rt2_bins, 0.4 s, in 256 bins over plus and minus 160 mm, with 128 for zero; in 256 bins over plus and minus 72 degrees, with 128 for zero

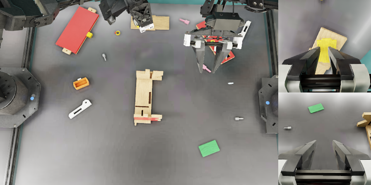R 77 -168 141, -87 3 -50, 2 100 1, 29. L 292 39 27, 1 -2 -100, 91 42 0, 13. Camera -173 14 812, 25 2 -97, 3 -100 -1

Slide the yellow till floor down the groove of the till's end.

0 128 128 128 128 128 128 131 128 128 130 128 128 128 255
